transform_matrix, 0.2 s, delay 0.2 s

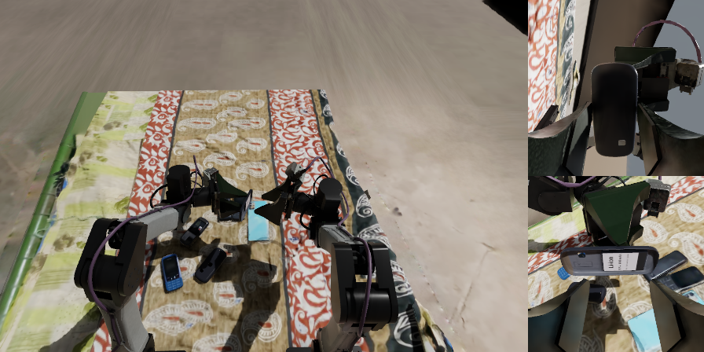R 373 -74 204, 31 95 0, 91 -30 -28, 63. L 392 -14 189, 21 -97 -15, 28 -9 96, 47. Camera -59 -61 881, 62 -2 -79, -2 -100 1
right matrix: 0.272 0.911 0.310 0.373 -0.085 -0.298 0.951 -0.074 0.959 -0.285 -0.003 0.204; gripper: 0.063
left matrix: 0.938 0.278 0.208 0.392 0.240 -0.087 -0.967 -0.014 -0.251 0.957 -0.148 0.189; gripper: 0.047

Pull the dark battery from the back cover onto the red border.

right matrix: 0.260 0.922 0.288 0.390 -0.094 -0.273 0.958 -0.049 0.961 -0.276 0.016 0.196
left matrix: 0.938 0.276 0.208 0.392 0.240 -0.087 -0.967 -0.014 -0.249 0.957 -0.147 0.189; gripper: 0.003
